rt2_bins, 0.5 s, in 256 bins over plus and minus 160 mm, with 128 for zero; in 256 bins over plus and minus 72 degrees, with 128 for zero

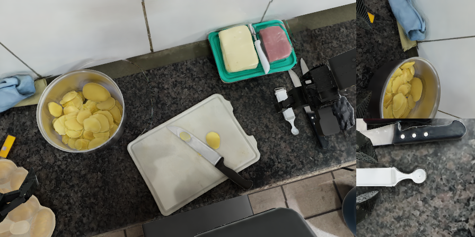R 348 -362 21, 0 0 -100, 0 100 0, 49. L 367 453 177, 73 -29 -61, -37 -93 0, 95. Camera 205 54 958, 21 -5 -98, -25 -97 0

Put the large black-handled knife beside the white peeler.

0 116 153 168 129 128 135 121 128 128 128 128 128 128 0
